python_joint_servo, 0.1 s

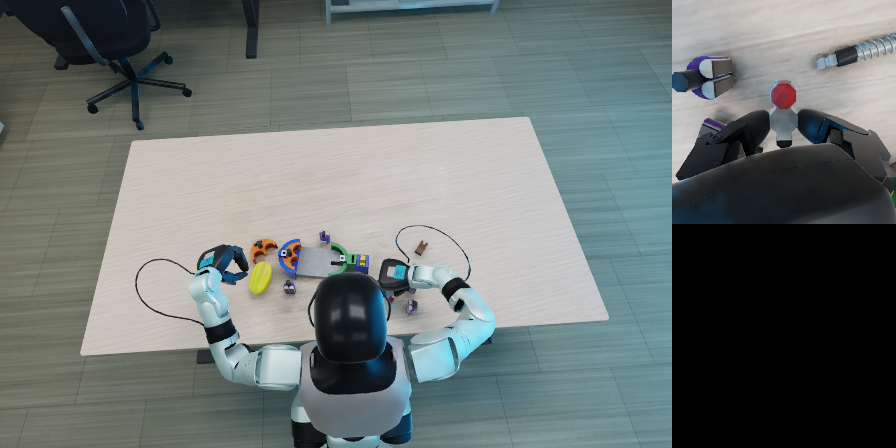R joints -40 -53 45 18 -56 -46 -12, 227 -121 41, -12 0 -99, 6 100 -1, 21, tips -11 68 125, -10 96 123, -47 42 56. L joints -20 40 33 -11 34 6 -62, 263 268 174, -4 -50 -87, 100 -8 0, 0, tips 8 76 123, 7 82 124, 46 40 54. Camera -112 27 1105, 47 -1 -88, -5 -100 -2
right.servo_j([-0.697, -0.923, 0.784, 0.308, -0.971, -0.803, -0.201])
right.gripper.move(0.021)
right.move_thumb(-0.011, 0.068, 0.125)
right.move_index(-0.010, 0.096, 0.123)
right.move_middle(-0.047, 0.042, 0.056)
left.servo_j([-0.347, 0.701, 0.579, -0.198, 0.598, 0.108, -1.076])
left.gripper.move(0.000)
left.move_thumb(0.008, 0.076, 0.123)
left.move_index(0.007, 0.082, 0.124)
left.move_middle(0.046, 0.040, 0.054)

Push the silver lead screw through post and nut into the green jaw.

right.servo_j([-0.647, -0.924, 0.692, 0.173, -0.903, -0.593, -0.107])
right.gripper.move(0.000)
right.move_middle(-0.047, 0.042, 0.055)
left.move_thumb(0.008, 0.076, 0.122)
left.move_index(0.007, 0.083, 0.124)
